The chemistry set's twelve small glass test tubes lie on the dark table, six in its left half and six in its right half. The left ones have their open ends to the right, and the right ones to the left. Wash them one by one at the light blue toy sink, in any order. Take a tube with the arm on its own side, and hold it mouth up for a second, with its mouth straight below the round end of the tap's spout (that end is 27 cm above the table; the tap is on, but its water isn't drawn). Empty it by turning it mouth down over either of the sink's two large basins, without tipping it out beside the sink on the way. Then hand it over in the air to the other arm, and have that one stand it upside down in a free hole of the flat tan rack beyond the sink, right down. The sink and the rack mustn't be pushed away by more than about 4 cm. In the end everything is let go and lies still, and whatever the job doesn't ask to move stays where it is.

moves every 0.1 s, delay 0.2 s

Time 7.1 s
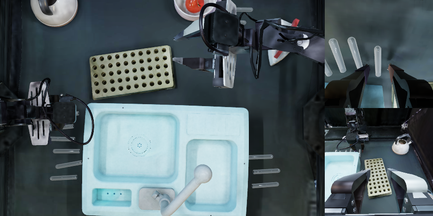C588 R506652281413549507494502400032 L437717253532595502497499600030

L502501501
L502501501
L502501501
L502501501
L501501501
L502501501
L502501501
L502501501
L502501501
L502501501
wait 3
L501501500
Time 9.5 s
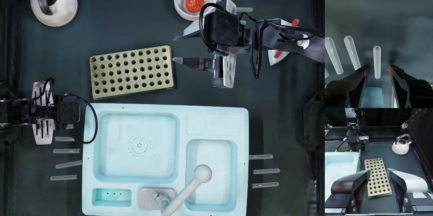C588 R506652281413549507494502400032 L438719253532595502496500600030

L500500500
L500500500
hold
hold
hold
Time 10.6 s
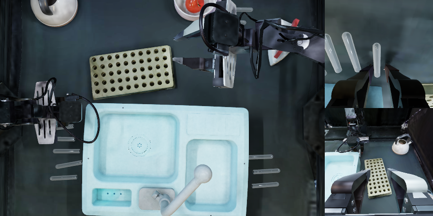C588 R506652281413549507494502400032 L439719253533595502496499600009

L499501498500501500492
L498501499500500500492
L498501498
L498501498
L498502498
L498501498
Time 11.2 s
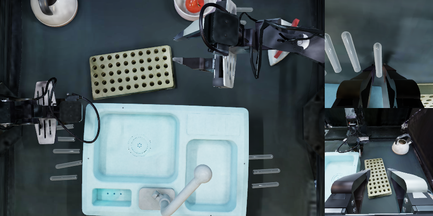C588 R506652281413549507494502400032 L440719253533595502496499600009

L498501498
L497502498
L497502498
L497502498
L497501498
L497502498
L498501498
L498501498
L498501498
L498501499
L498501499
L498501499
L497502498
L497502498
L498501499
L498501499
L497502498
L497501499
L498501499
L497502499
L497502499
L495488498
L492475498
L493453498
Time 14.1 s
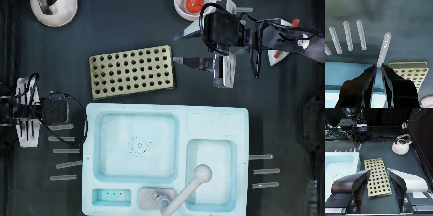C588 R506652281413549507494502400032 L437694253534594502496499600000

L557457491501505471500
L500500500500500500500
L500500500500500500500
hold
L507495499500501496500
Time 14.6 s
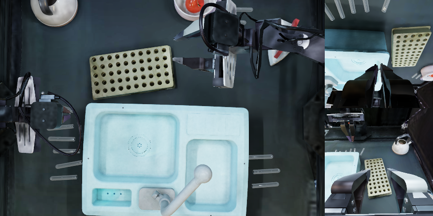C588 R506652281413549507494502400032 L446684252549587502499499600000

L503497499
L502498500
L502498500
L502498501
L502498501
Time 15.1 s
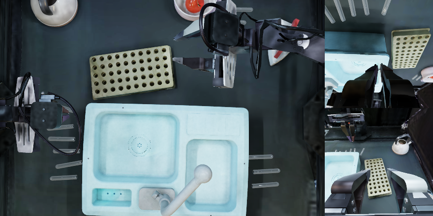C588 R506652281413549507494502400032 L447683251552585501500499600000

L490501510503502504525
L479503520505505508525
L481503518504503507517
L477503515501505508500
L473503512501509509500
L471503514500507509500
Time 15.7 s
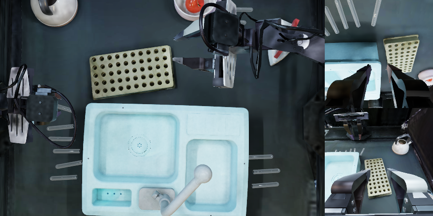C588 R506652281413549507494502400032 L441684257544590502508493599024

L482502508499503505500
L485500502498505504500
L484500499498508503500
L483500500498507503500
L486500500497505503500
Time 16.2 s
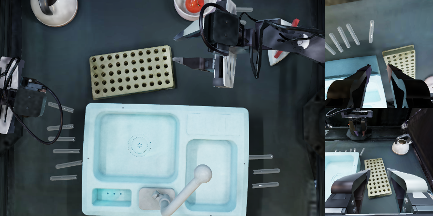C588 R506652281413549507494502400032 L431685260536593498520494598024

L489501498497505502500
L490501498498504502500
L491500498498504501500
L491500496497505501500
L491500496497505501500
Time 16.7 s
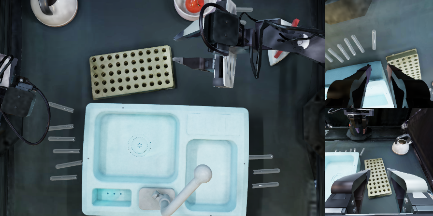C588 R506652281413549507494502400032 L426685261533594494529496596024

L494500497497503501500
L497500497
L499500498
L500501498
hold
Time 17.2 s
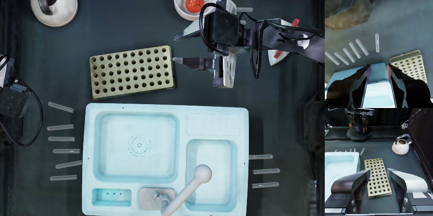C588 R506652281413549507494502400032 L424684260532594491533498594024

L500500498
L500500498
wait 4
L503507499
L507523498
L509536496500500501500
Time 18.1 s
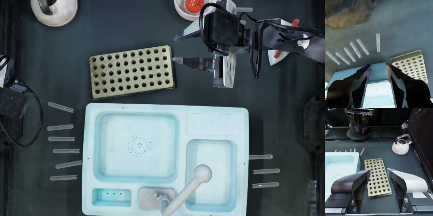C588 R506652281413549507494502400032 L424685260532594490533499594024

L507534495
L504520496
L501509498
L500504499
L499502499
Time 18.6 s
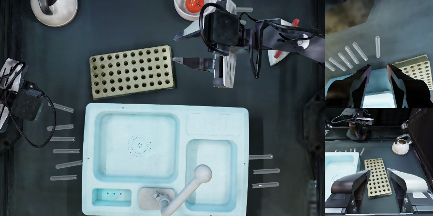C588 R506652281413549507494502400032 L426695259532594491533498594024

L499502498
L499502498
L499502498
L499502498
L499502498
L499502499
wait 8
L506514499
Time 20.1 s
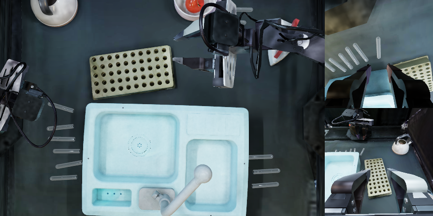C588 R506652281413549507494502400032 L426695259531595490533499594024

L512527497500499500500
L515532495
L515532495
L514529495500499500500
L510523497
L508519497
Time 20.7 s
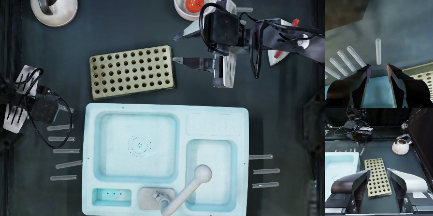C588 R506652281413549507494502400032 L432708257530595490532499595024

L507515498
L506513498
L504508499
L503506499
L503506499
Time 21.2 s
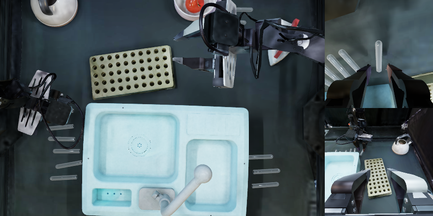C588 R506652281413549507494502400032 L435715256530595490531500595024

L502507499
L502506499
L502505500
L501504500
L501503500
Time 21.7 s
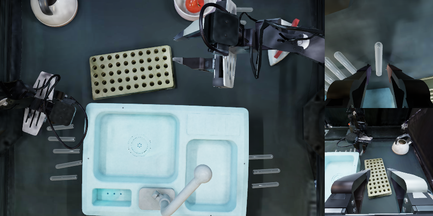C588 R506652281413549507494502400032 L436718255530595490531500595024

L500502499
hold
hold
hold
L499501500500500500476
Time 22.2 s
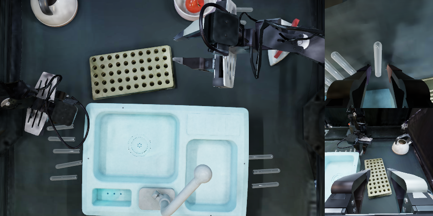C588 R506652281413549507494502400032 L437719255531595491530499595024

L499501499500500501476
L498501499500501501489
L497501498500501501492
L498501499500501500492
L498501499500501501492
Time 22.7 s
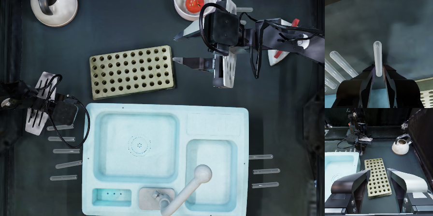C588 R506652281413549507494502400032 L437719256531595491530499595009

L497501499
L498500500
hold
hold
hold
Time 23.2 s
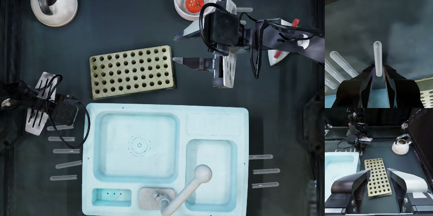C588 R506652281413549507494502400032 L437719256531595491530499595009

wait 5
L496487500
L493473501
L495451504500501498492
L499435507500501497492
L502430511502499495492
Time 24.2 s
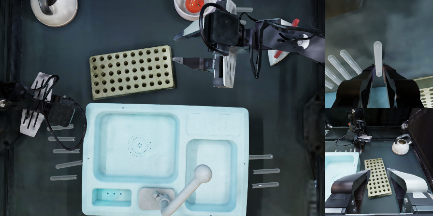C588 R506652281413549507494502400032 L434712255529595489531501595008

L503432512504497494492
L520444514507493488492
L535454515509489483492
L556460508507489474492
L570461502505490468492
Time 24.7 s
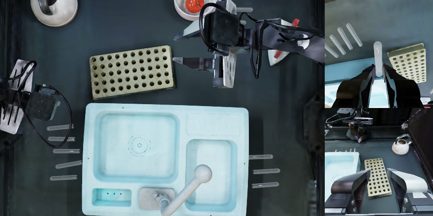C588 R506652281413549507494502400032 L439687260540592497521494598008

L574458489501493464492
L573454479497495462492
L565452469493500462492
L556453463492504463492
L544463466492505467492
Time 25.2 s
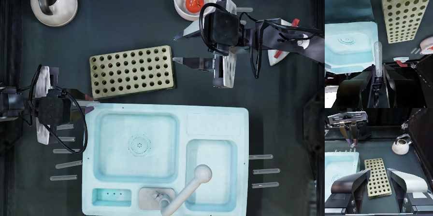C588 R506652281413549507494502400032 L469672253579561503505490599008

L535473470492506470492
L524484475496507473492
L517491479499508474492
L508494479498509475492
L503493480497509476492
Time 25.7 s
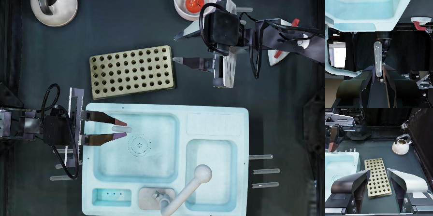C588 R506652281413549507494502400032 L484663241597522491510498599008

L507491479497509478492
L514491478496509480492
L532493478496508483492
L549493479497508485492
L558496479498507488492
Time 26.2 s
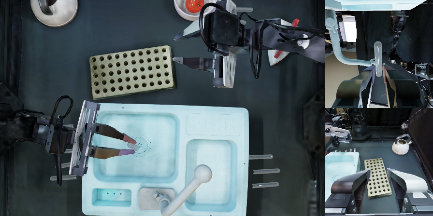C588 R506652281413549507494502400032 L490663232597493478522499598008

L561498480498506490492
L551493484499504493492
L540486486499503494492
L528482490500501495492
L520481492500501496492
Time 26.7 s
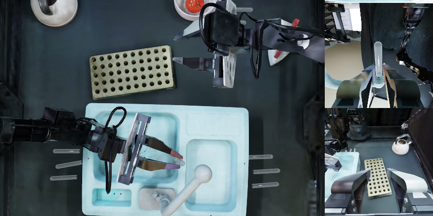C588 R506652281413549507494502400032 L514665224594483471529500596008

L510482496500500497492
L505483498500500497492
L501485499500500497492
L501484500500500496492
L500485500500500496492
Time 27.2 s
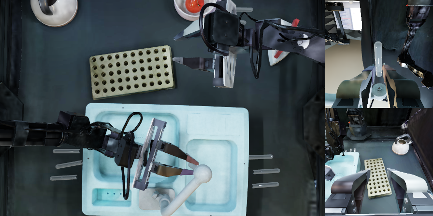C588 R506652281413549507494502400032 L519665222594483471530500595008

L500485500500500496492
L500484500500500496492
L500485500500500497492
L500485500500500497492
L500484500500500496492
L500484500500500496492
L500483500500500496492
L500484499500501496492
L500484500500500496492
L500484500500500496492
L500484500500500496492
L500483500500500496492
L500483500500500496492
L500484500500500496492
L500483500500500496493
L500483500500500496492
L500484499500501496493
L500483500500500496492
L500484500500500496492
L500484500500500496492
L500484500500500496492
L500484500500500496493
L500484500500500496492
L500484500500500496493
L500483500500500496493
L500483500500500496492
L479483506507498497493
L458482512513496498493
L445482517525494498493
L441485518534494497493
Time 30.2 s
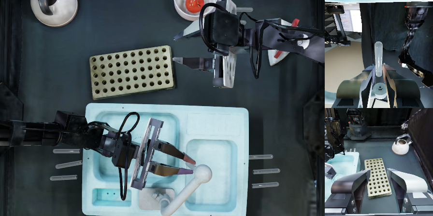C588 R506652281413549507494502400032 L513665223595486471528493596008

L452488518544494494493
L464490517551495491493
L473492514557497490493
L476493513559498490493
L479494512559500490493
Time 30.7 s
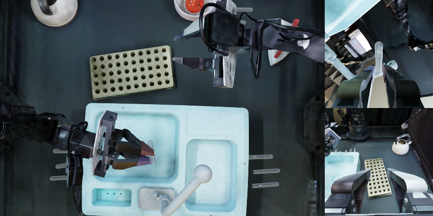C588 R506652281413549507494502400032 L494664228596499472519429567008

L480495511559501490493
L484495508558504489493
L487495504558507489493
L491496502558509488493
L494496500558511488493
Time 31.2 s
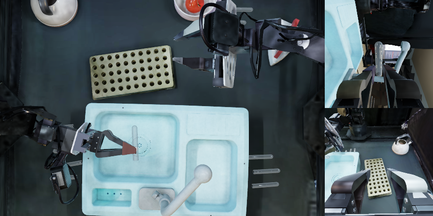C588 R506652281413549507494502400032 L486666230595511470505403478008

L497495502558512488493
L500492504558513487493
L502490507554512487493
L502490509550511487493
L502490510539509489493
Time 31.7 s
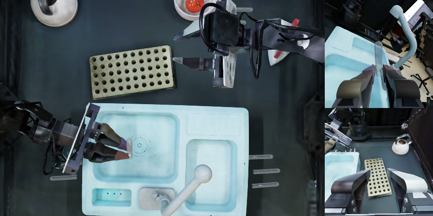C588 R506652281413549507494502400032 L484668230591525466478459411008

L502489509530506491493
L503488508517503494493
L502488506507501496493
L502488505502499496493
L502488504501499496493
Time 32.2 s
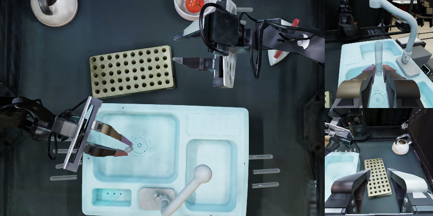C588 R506652281413549507494502400032 L484669233589531467466499406008

L502488503501499497493
L502488502501499497493
L501489520501495498493
L500489537501492499493
L502490558501487500493
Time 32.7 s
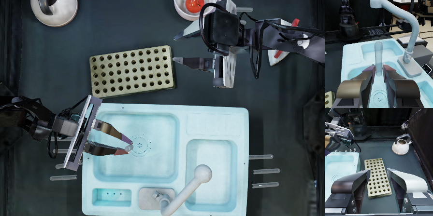C588 R506652281413549507494502400032 L484669234589532468467499406008

L505490567502484500493
L513490570503484500493
L519491568503485499493
L522493569502486499493
L522494570501487498493
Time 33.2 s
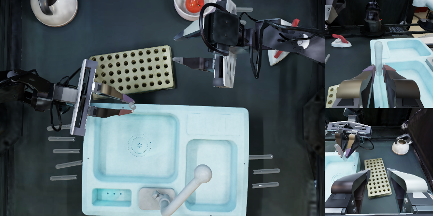C588 R506652281413549507494502400032 L487669260593535488488499401008

L517493557501490497493
L512493543502492497493
L507491524502496498493
L503488512502498497493
L501488507502499497493
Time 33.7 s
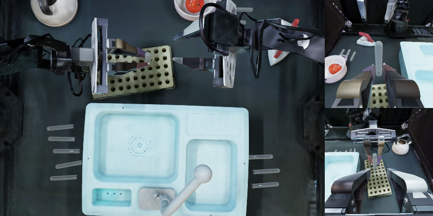C588 R506652281413549507494502400032 L494671281593536501501499400008

L501489505501499497493
L501490505
L500489505502499498493
L500489506502499498493
L500489506502499498493
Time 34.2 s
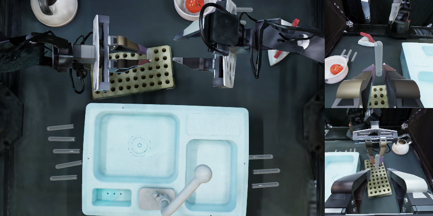C588 R506652281413549507494502400032 L494671282593536501501499400008

L501488506502499497493
L501488506502498497493
L500487506502498497493
L500489505502499498493
L500489504
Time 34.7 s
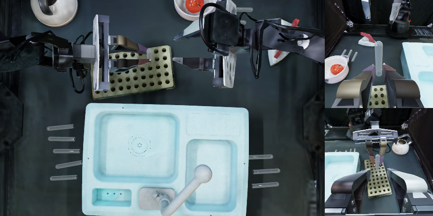C588 R506652281413549507494502400032 L494670282593535501502499400008

L500488505502499498493
L501488505501499497493
L501487505502499497493
L501487504501499497493
L501488504502499497493
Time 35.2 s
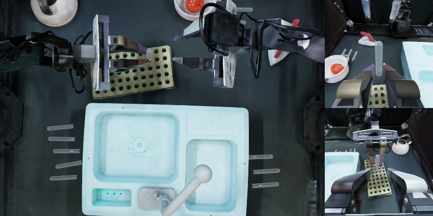C588 R506652281413549507494502400032 L494671282593536501502499400008

L501488505502499497493
L500488505502499498493
L500488505502499498493
L501488504502499497493
L501487504502499497493
L501488504501499497493
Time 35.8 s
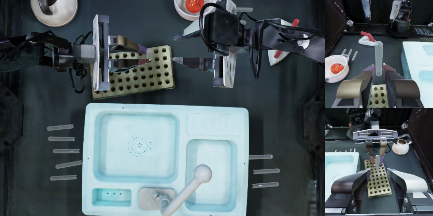C588 R506652281413549507494502400032 L494671282593536501502499400008

L501488504501499497493
L501488503502500497493
L500488504502499497493
L501489504
L500489504
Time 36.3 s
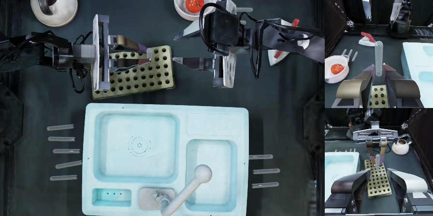C588 R506652281413549507494502400032 L494670282594535502502499400008

L500490504
L500490503
R493501493497495494500 L500490504
R485503486496491488500 L500490503
R482509487496492479500 L500490504
R483513490498494472500 L500490503
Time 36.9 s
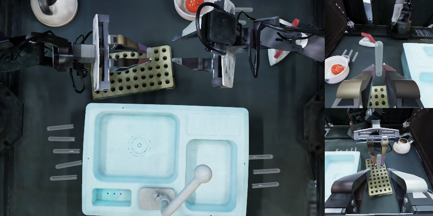C588 R505652280416554502497499400032 L494670282594535502502499400008

R486514501501500472500 L500489503
R490512511505505475500 L500489504
R486508511505504484500 L500490504
R482505507504502492500 L500490504
R482502502503500498500 L500490504
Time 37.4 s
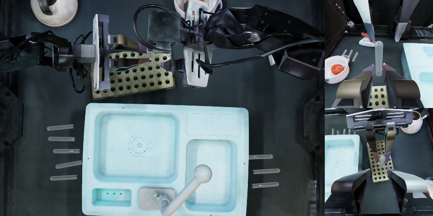C588 R498658280442581502495498400032 L494670282594535502502499400008

R486500499 L500490504
R491498498501500500493 L500490503
R495497498500500501493 L500490503
R497496498 L500491503
R498496499 L500491503
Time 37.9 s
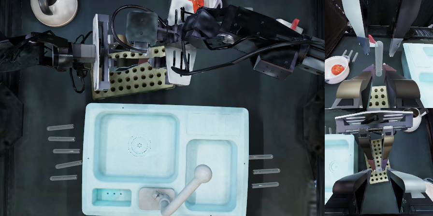C588 R493660281444583504494500400026 L494670282594535502502499400008

R498496499 L500492503
R498496499 L500492503
R498496500501500501474 L500492503
R498497499501500501474 L500492503
R498496499501500501488 L500492503
